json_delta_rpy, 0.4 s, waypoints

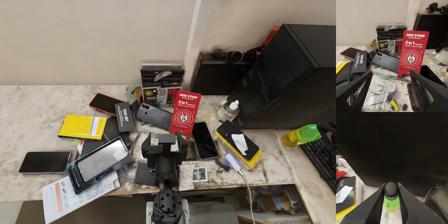R 437 -275 196, 93 15 -34, 16 -99 0, 30. L 447 239 130, 93 -2 -36, -2 -100 -1, 89. Camera 289 261 586, 48 -8 -88, -5 -100 6

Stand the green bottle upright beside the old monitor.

{"right": {"position": {"x": -0.1, "y": -16.3, "z": -33.1}, "rotation": {"roll": 0.2, "pitch": 0.6, "yaw": -0.6}, "grip": 0.20}}
